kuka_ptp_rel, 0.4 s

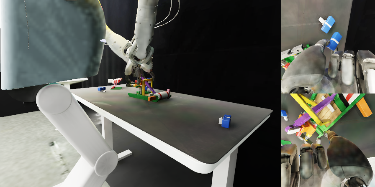R joints 119 -6 -66 102 -138 -23 -17, 400 2 92, 49 10 -87, 12 -99 -5, 22, tips -36 -80 201, -31 -106 199, -18 -75 101, 2 -78 93, 20 -85 82. L joints 100 -19 -48 66 -118 -7 -4, 606 106 94, 44 24 -86, 65 -75 12, 26, tips -46 83 195, -45 118 196, -21 77 100, 0 79 94, 18 86 83. Camera -139 -683 200, 63 75 -19, 77 -64 0

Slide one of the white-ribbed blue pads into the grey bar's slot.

R: GRIP(24.4)
L: PTP_REL {A1 0.31, A2 -5.04, A3 1.64, A4 3.29, A5 3.54, A6 -1.33, A7 -0.21}
L: GRIP(0.0)
